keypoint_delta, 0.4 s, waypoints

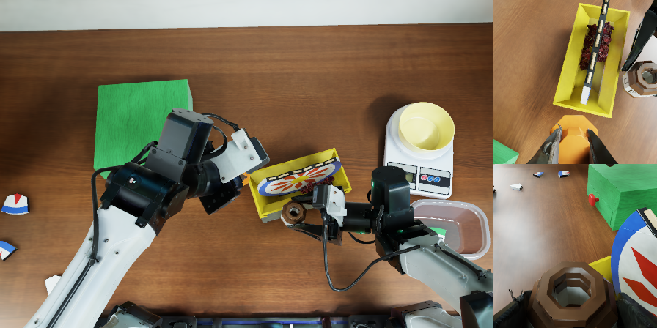R 87 790 193, -94 31 15, 16 1 99, 47. L -23 676 236, 52 79 33, 49 5 -87, 18. Camera 906, -1 94 35, 100 1 0

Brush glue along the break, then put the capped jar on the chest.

R500500500502500510498500490 L526507517491506495506508474
